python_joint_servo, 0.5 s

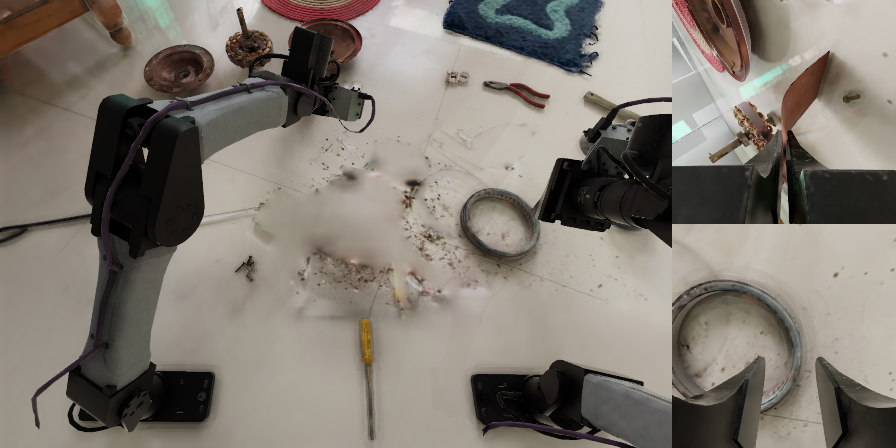R joints -12 76 43 -22 0 0, 301 -373 70, 57 -12 -81, -20 -98 0, 41. L joints -27 141 114 -12 -16 84, 612 92 67, 78 -9 -61, -59 18 -79, 3. Camera 54 8 551, 41 1 -91, 1 -100 0
right.servo_j([-0.208, 1.319, 0.754, -0.380, -0.003, -0.003])
right.gripper.move(0.041)
left.servo_j([-0.465, 2.468, 1.981, -0.201, -0.277, 1.458])
left.gripper.move(0.003)

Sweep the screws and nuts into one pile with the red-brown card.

right.gripper.move(0.040)
left.servo_j([-0.514, 2.157, 1.485, -0.127, -0.336, 1.382])
left.gripper.move(0.000)
